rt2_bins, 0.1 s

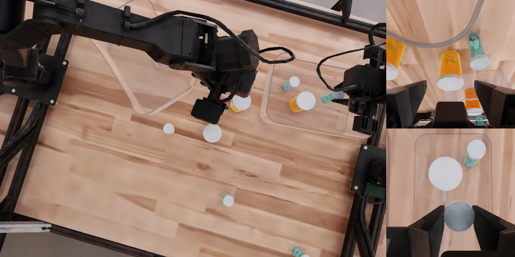R 138 -263 122, -3 37 -93, 100 9 0, 26. L 82 -29 89, -7 -49 -87, 99 -13 -1, 67. Camera -69 23 726, 7 2 -100, 27 -96 1

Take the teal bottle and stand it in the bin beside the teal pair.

0 128 128 117 128 128 128 255 127 122 123 128 128 128 37
